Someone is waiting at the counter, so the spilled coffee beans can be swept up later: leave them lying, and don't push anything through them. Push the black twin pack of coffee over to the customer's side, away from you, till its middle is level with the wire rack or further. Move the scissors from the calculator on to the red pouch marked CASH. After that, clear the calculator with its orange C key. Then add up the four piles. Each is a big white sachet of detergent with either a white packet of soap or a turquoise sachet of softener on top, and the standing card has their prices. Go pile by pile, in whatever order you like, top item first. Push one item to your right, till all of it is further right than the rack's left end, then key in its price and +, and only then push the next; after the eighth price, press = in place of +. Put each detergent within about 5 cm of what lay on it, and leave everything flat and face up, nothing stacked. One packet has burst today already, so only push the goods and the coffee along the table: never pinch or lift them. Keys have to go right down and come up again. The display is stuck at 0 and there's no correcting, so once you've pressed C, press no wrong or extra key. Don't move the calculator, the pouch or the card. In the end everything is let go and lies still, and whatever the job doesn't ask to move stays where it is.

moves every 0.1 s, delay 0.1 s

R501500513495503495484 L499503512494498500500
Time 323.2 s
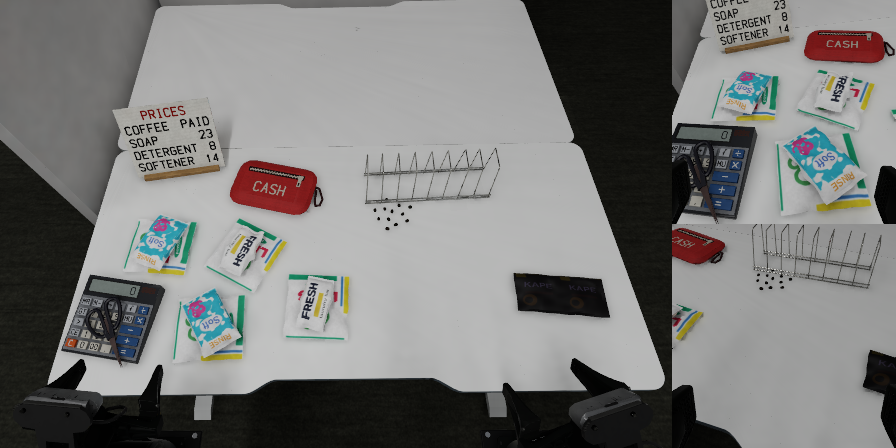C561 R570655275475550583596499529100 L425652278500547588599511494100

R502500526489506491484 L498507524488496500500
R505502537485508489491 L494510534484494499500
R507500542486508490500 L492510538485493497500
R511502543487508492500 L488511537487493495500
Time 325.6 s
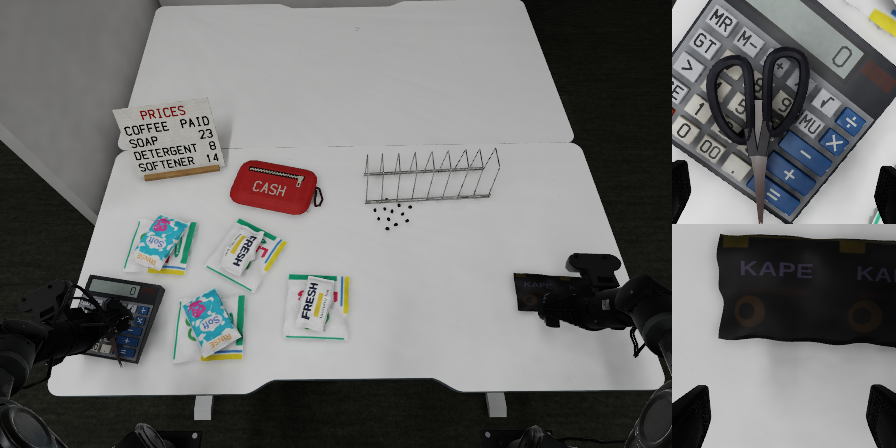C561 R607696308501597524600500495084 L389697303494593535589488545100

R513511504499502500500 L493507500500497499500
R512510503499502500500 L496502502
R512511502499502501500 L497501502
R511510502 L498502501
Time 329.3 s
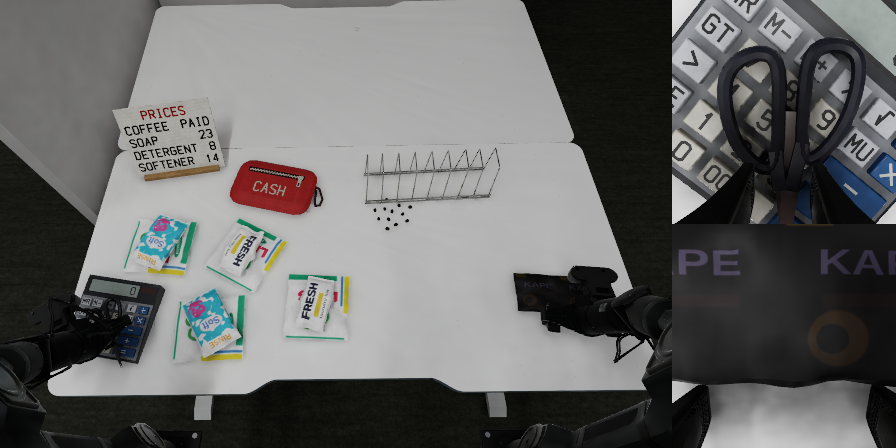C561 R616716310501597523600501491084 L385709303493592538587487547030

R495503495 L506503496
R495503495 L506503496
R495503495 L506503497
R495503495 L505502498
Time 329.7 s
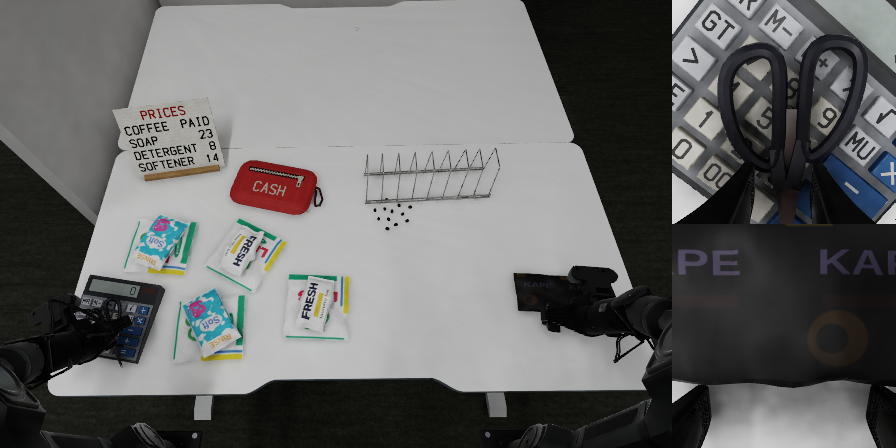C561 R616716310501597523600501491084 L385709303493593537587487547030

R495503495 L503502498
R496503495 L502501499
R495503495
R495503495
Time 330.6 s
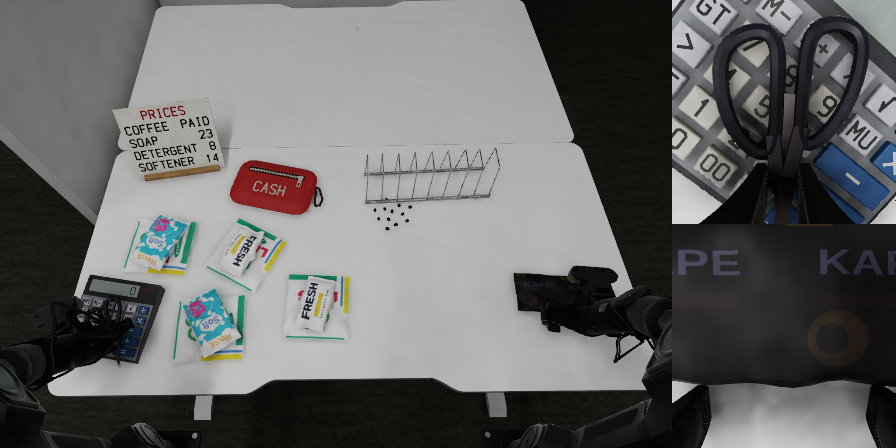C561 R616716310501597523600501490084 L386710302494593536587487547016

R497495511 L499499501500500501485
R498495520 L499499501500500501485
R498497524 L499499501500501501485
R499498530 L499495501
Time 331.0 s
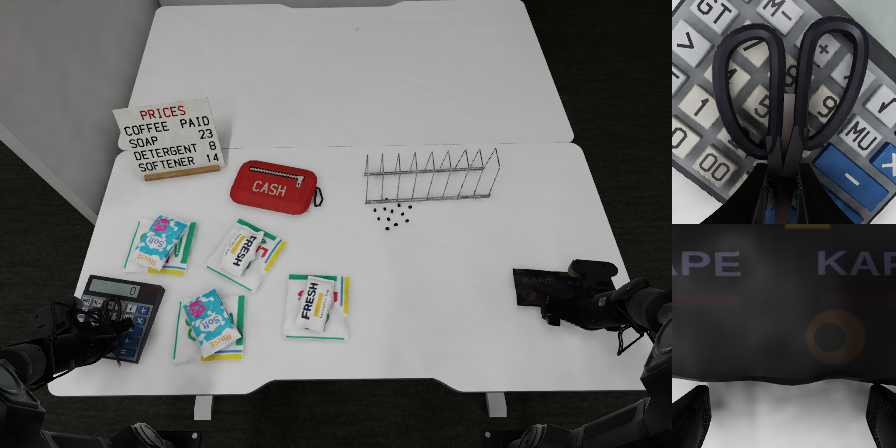C561 R616715314501597522599502490084 L386710302494593536587487548016

R499498534 L499491501
R499498538500501501500 L499481501
R499498540 L499472502
R500498541 L505468512
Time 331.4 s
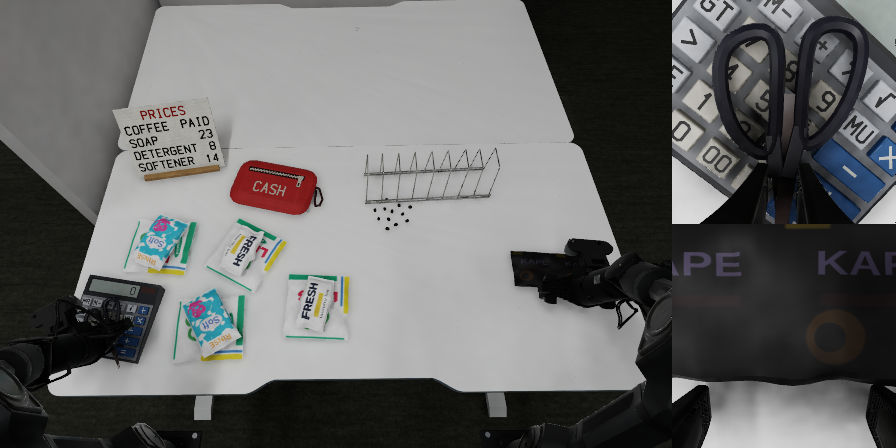C561 R618715325501597523599502489084 L387708301494593535587487548016

R500498541 L512468519
R500498541 L519477528
R500498540 L522485531
R500498540 L524490534
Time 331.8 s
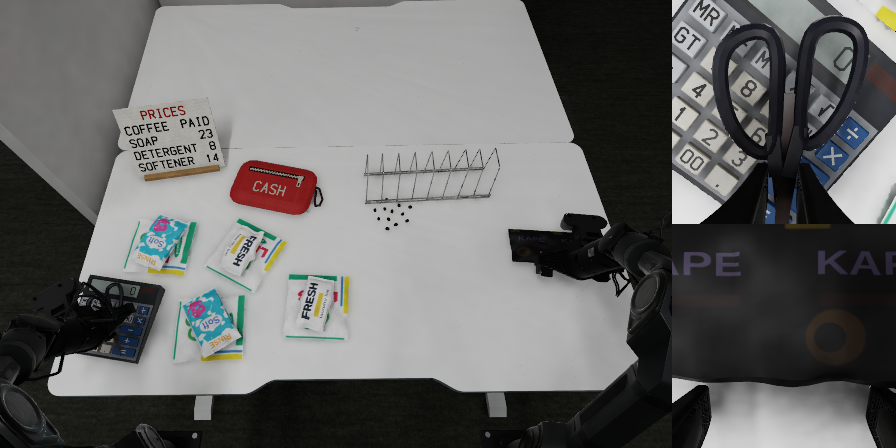C561 R619715339501597523599502489084 L392701307496594534588487546016

R500497540499499500500 L523491536502498501490
R500497540 L521493538503498501490
R500497540499498500500 L521494538503498501490
R499497540500498500500 L521495538503498501490
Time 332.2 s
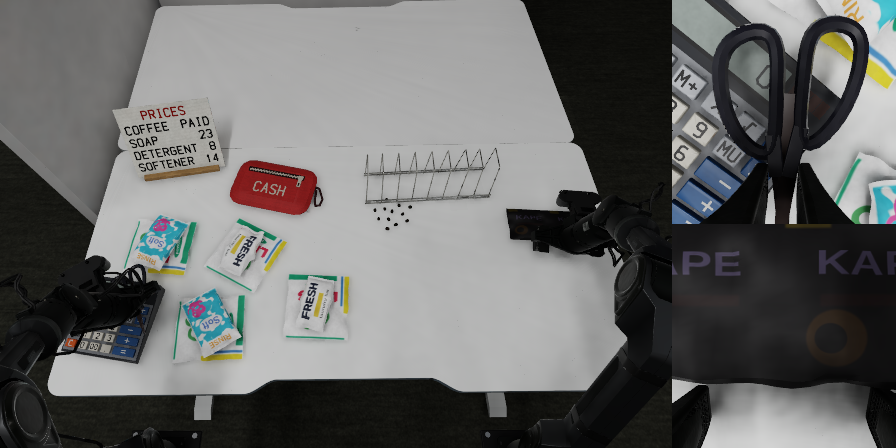C561 R621715353500597523599502490084 L402699316496594533587487547016

R499497540501498500500 L522494539503498501490
R499496541503498500500 L522494539503499501490
R499496541504498500500 L523494539503499501490
R499497541505497501500 L523494539503499501490
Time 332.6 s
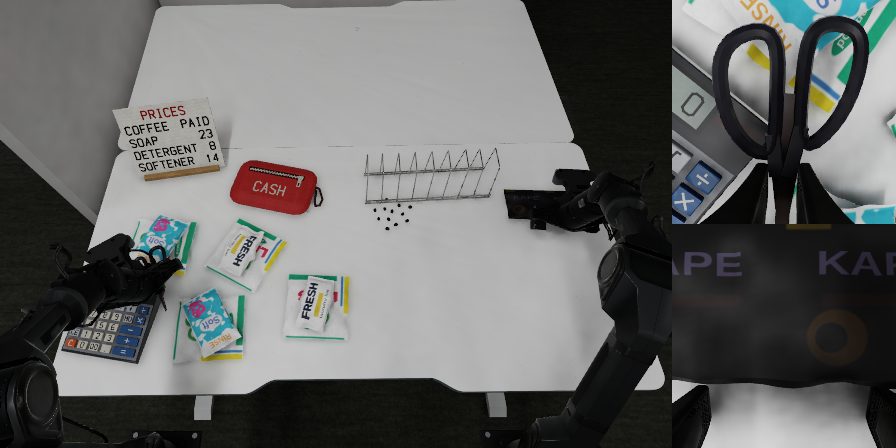C561 R623715367500597526600502493084 L410699327496594533587487548016

R498497541506497501500 L524494538
R496497539506497501500 L525495537
R495497537506496501500 L526495536
R494498529504496501500 L526495535
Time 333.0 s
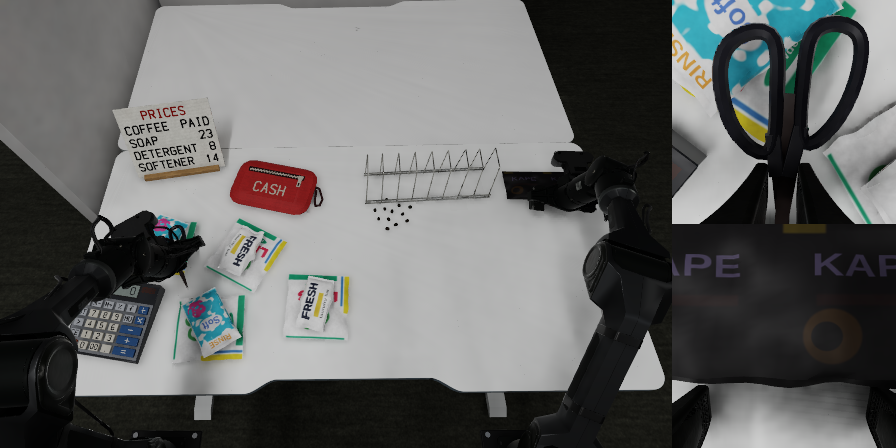C561 R625715381501594533600501495084 L419698338495594534587487548016

R493498523503497501500 L526495535501500499490
R493498517502498501500 L526495535
R493498514502498501500 L526495536
R493497505 L526495536
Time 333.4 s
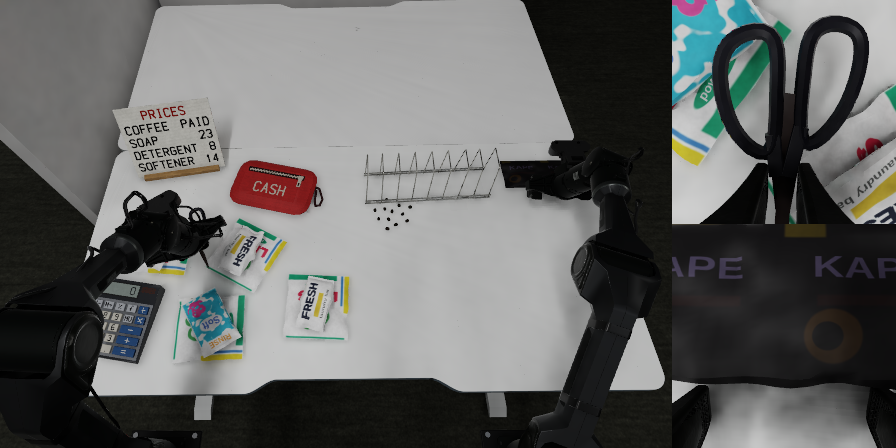C561 R625715388500593537600501497084 L428698349495594534587487548016

R493495498 L526494535
R493485489 L526494535502499500490
R493474483 L526494535
R495463483 L526494535
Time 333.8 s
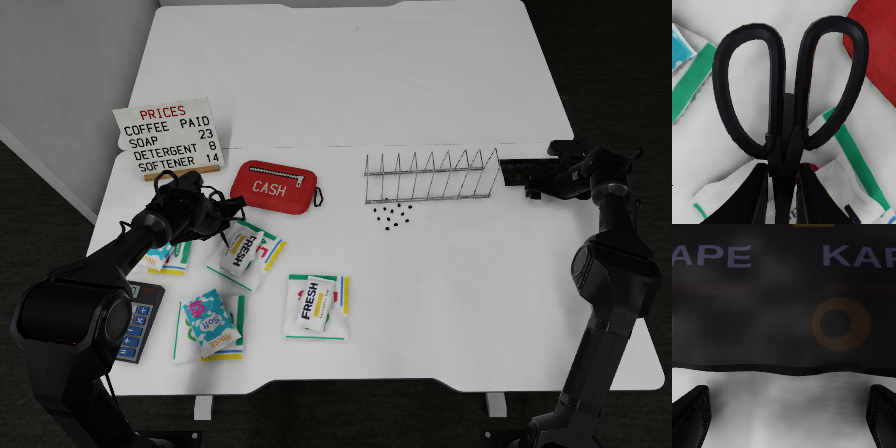C561 R624715387499593536600502498084 L437698360495594534586486548016

R497454487 L526494535501500499490
R500462493 L526494535
R500476496 L527494534
R498489497 L528494534
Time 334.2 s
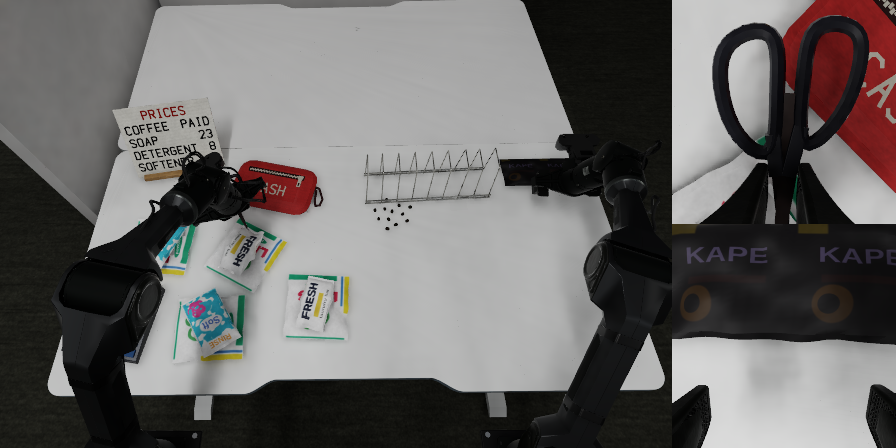C561 R624704384499593538600501499084 L446698371496594535586486548016

R497494496 L528493534
R497495497 L528493534
R497494497 L527492533502500499490
R498493499 L518493522
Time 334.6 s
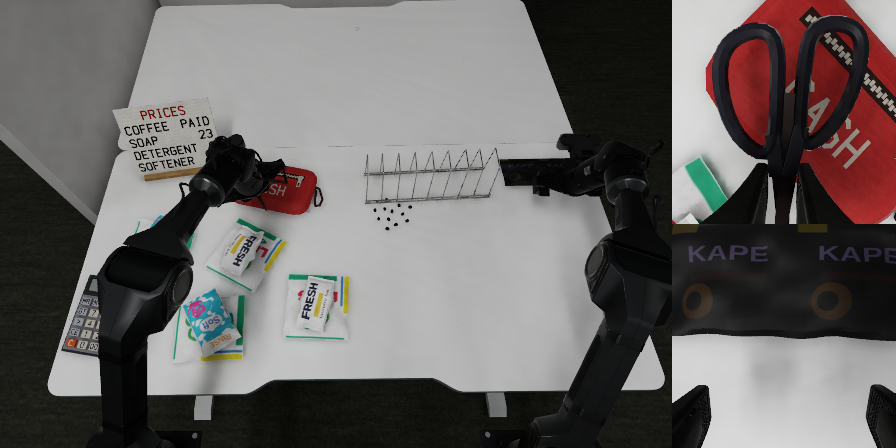C561 R623704383499593537600502499084 L455698382496594535586486549016

R499494500 L515500517500500499490
R499497500 L513505516
L514508517
L511504511
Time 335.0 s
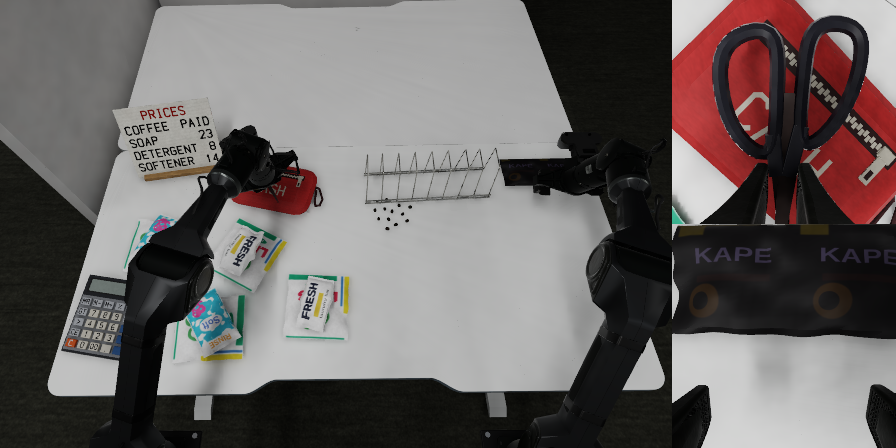C561 R623702383498593538600502499084 L460701388495594534586487549016

L507504505499500499490
L504504503498500500490
L502504502
L502504501499500500490
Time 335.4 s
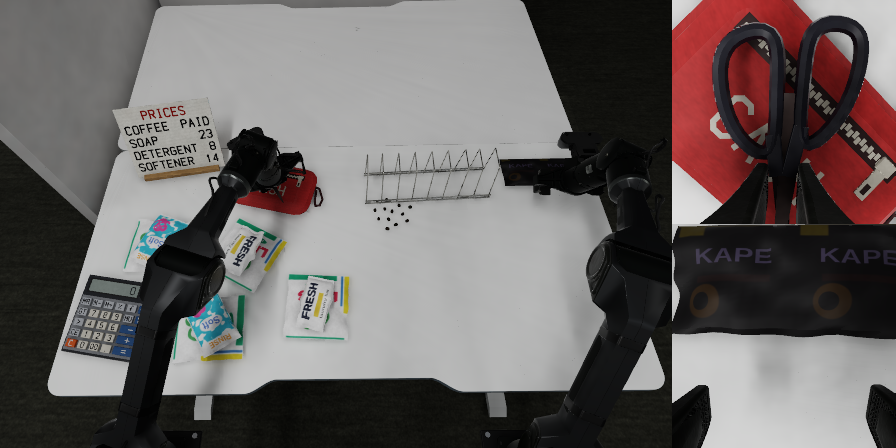C561 R623702383498593538600502499084 L462705390494595532586489549016

L503501501
L503500502
L503500503
L503500503
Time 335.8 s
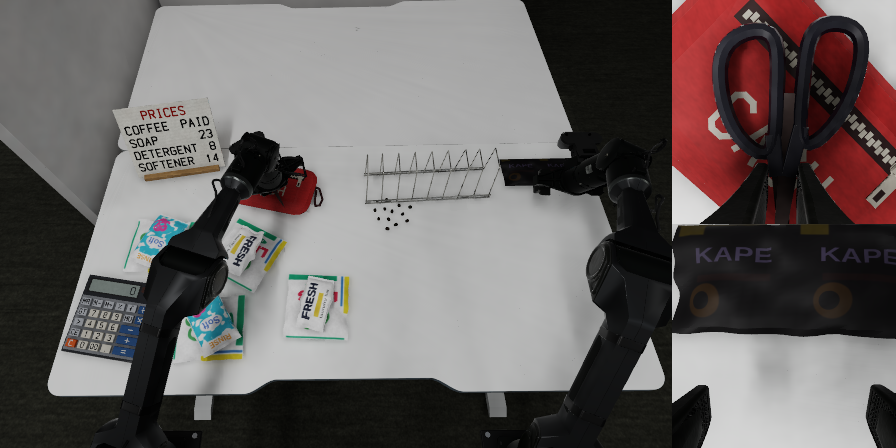C561 R623702383498593537600502499084 L462708389494595530586490549016

L503499503
L503499504
L503497504
L503496504
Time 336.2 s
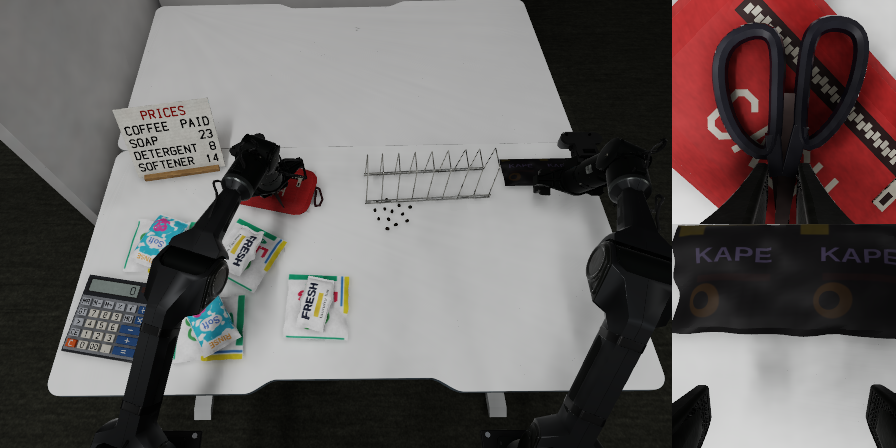C561 R623702383498593537600502499084 L462709389494595529586491550016

L503495504
L503494505
L503494505
L503494504
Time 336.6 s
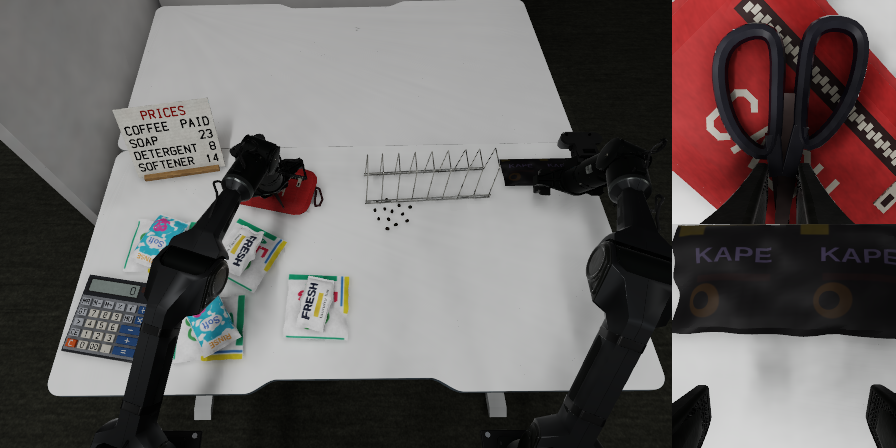C561 R623702383498593537600502499084 L462709389494595529586490550016

L503495504
L502495503
L501496502
L500497501
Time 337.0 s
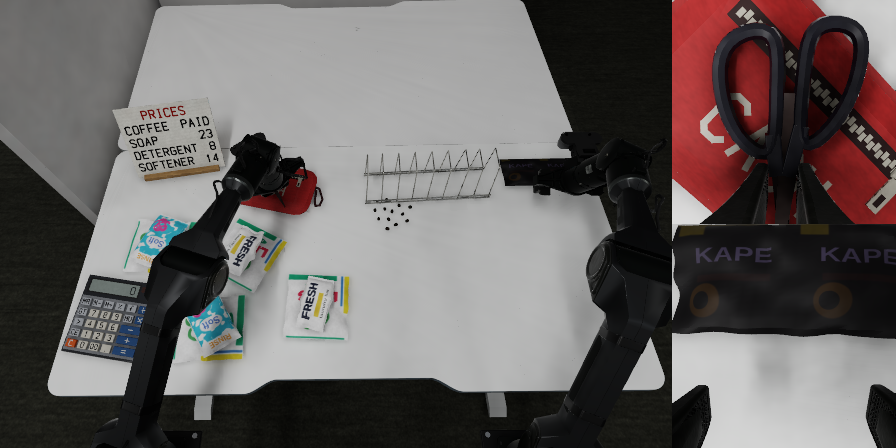C561 R623702383498593537600502499084 L462709390494595531586489549016

L500498500
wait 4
R492499490498504502468 L500499500499500500537
R484500480496507504468 L500499500499500500537
R475499473495511506481 L500500499499500500529
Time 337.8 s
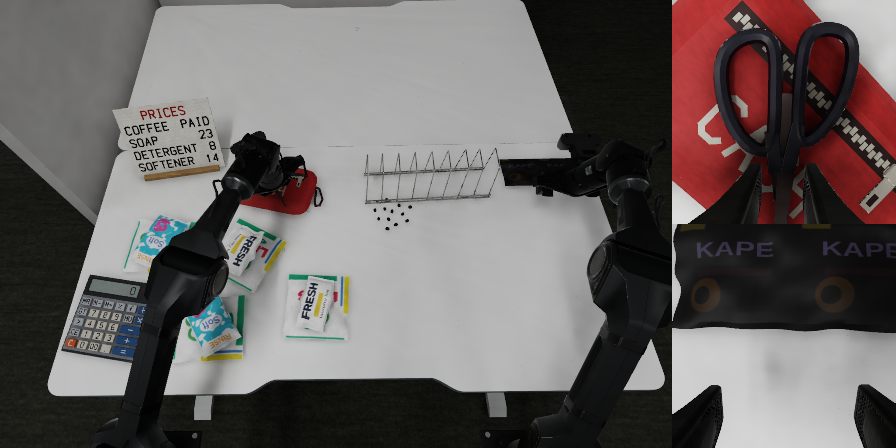C561 R622703381498593536600503497062 L463707391495595532586488549033

R469498474495512507500 L498506496497500500509
R466497476495513507500 L498501495
R465497478495513506500 L498495495
R463498479495513506500 L498483494500500501500
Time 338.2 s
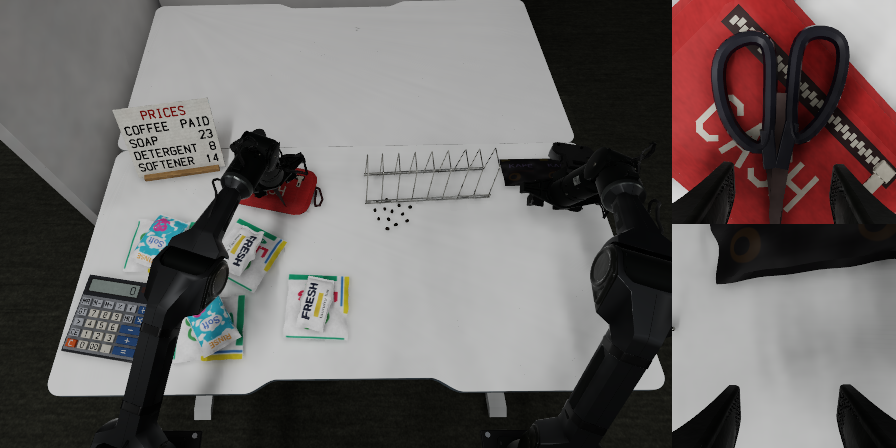C561 R611702372495595531598511484052 L463706390496595531586488549051

R463498481495513506500 L498474492502500500500
R462498482494513506500 L487477485500503501500
R462498483494513506500 L477484482499506502500
R462499483494513506500 L471492478498508504500
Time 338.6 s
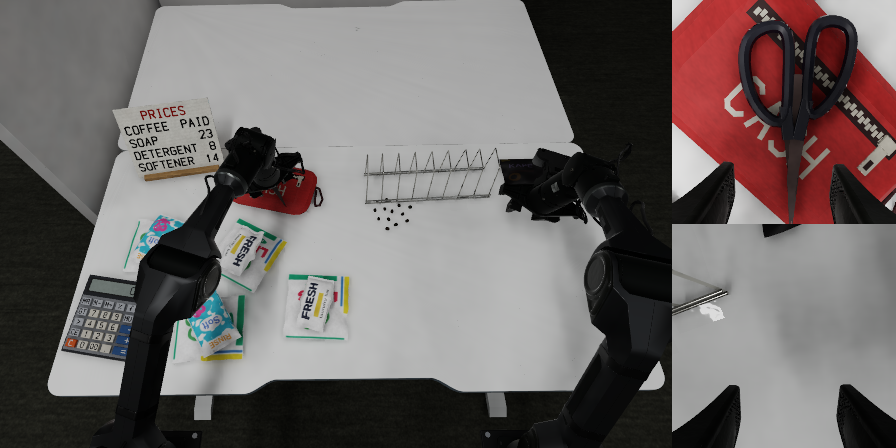C561 R598701366492596527594516470052 L461701385495596529587490548051

R461499482493513506500 L465497477497509504500
R461499482493513506500 L465497477497509504500
R460499482493513507500 L466496477496509504500
R460499480492513507500 L467496477496509504500
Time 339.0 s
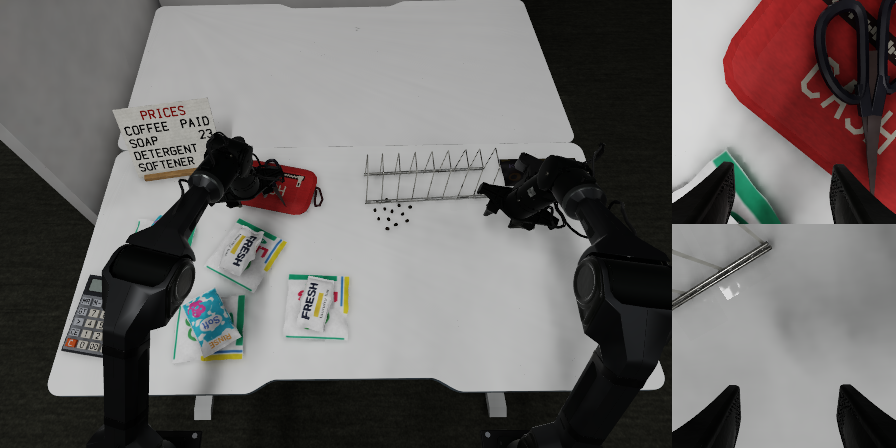C561 R585700362489597523588520456052 L450700376493597524592497540051

R460500480492513507500 L467496476496509504500
R459500480492513507500 L467497476497509504500
R459500480492513507500 L466497476497509504500
R459500479492513507500 L466497476496509504500
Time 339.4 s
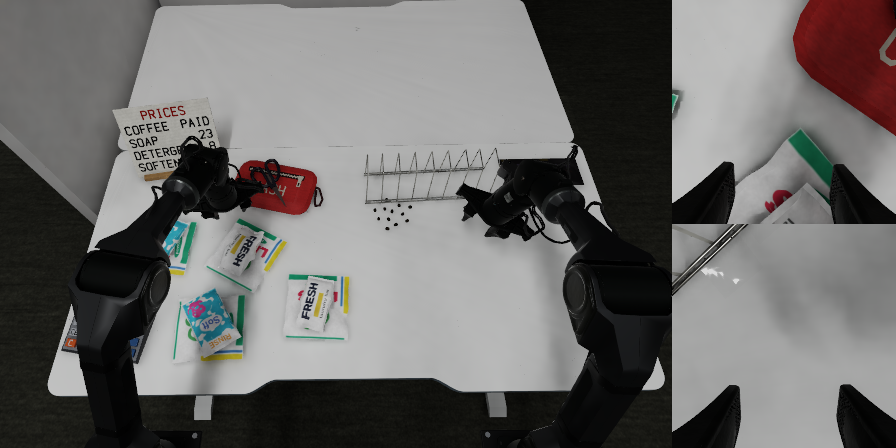C561 R572699357485597519579523444052 L439699368491598518595503531051

R459499479491513508500 L466497476496509504500
R458499479491513508500 L466497476496509505500
R458499480492513508500 L465497475496510505500
R458499480492513507500 L465497475496510505500
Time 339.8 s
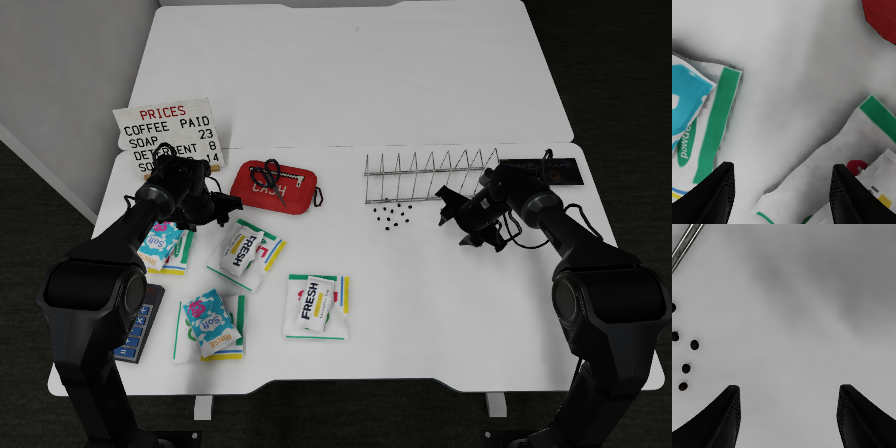C561 R559698353480597515569525432052 L429699359489599513597508522051

R459500480492513507500 L463498475496510505500
R459499480491513507500 L463498475496510506500
R459499480492513507500 L463498475496510506500
R459499480492513507500 L463498475496510506500
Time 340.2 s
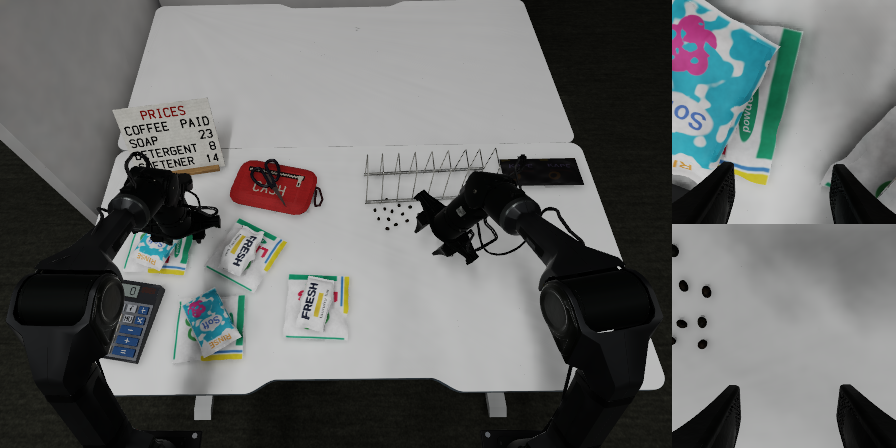C561 R545698347474596511557525422052 L418698350486599508598513511051

R459499481492513507500 L463498475496510506500
R459499482493514507500 L463498475496510506500
R459499483493514507500 L463498474496510506500
R459499483493514507500 L463498474495510506500
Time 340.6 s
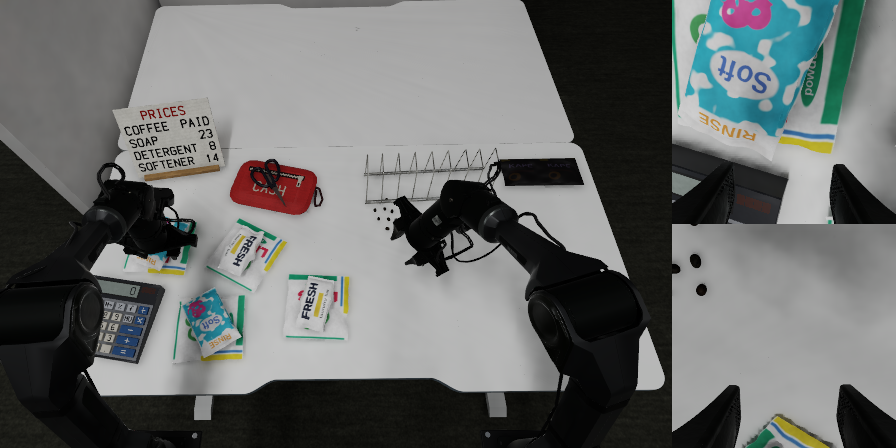C561 R531697342469595509544522413052 L407698341482598504598518501051

R460499483493514507500 L463498474495510506500
R460499483493513507500 L463498474495510506500
R459499483493513507500 L464499474495510506500
R459499483493513507500 L464500473495510506500
